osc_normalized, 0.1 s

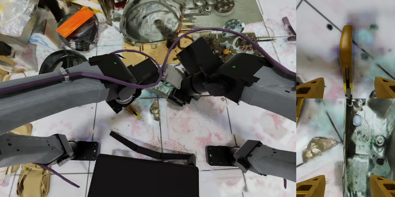R 222 -73 116, 16 37 -92, 91 -41 -1, 47. L 195 111 97, 16 18 -97, 71 -71 -2, 55. Camera 53 5 570, 29 3 -96, 3 -100 -2

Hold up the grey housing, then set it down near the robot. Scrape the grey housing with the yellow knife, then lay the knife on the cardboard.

[-0.011, 0.002, -0.045, 0.000, 0.000, 0.000, 0.02, 0.006, 0.035, -0.075, -0.001, -0.001, -0.009, -0.19]
